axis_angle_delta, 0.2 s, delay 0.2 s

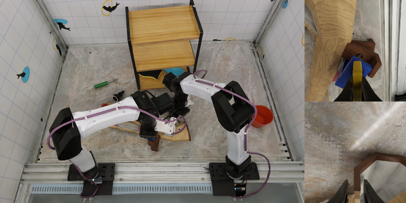R 239 -60 40, -25 18 -95, -74 -67 7, 19. L 134 37 126, -3 -8 -100, -99 13 2, 9. Camera -179 5 951, 49 3 -87, 0 -100 -4

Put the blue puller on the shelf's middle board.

right position: 0.0 -0.1 -0.1; gripper: 0.0
left position: 0.1 0.5 -0.1; rotation: 0.50 0.13 0.86 0.5; gripper: 0.0
